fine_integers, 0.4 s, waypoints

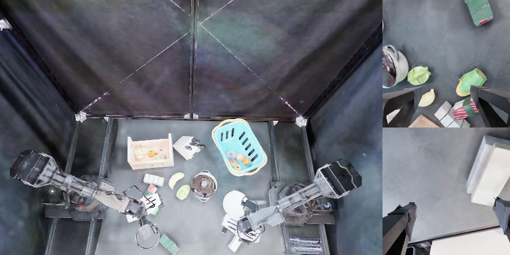R -152 -177 90, -12 17 -98, -42 -90 -10, 64. L -57 140 147, 7 -40 -92, -42 82 -39, 64. Camera -222 9 1248, 43 -1 -90, 2 -100 2
-15177,-17723,8990,-29246,6322,2337,6380,-5724,13983,14713,6755,-29757,6377,6380

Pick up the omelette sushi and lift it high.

-14641,-23096,6805,-28905,10168,3063,6380,-7575,12982,15976,3380,-31715,4961,6380
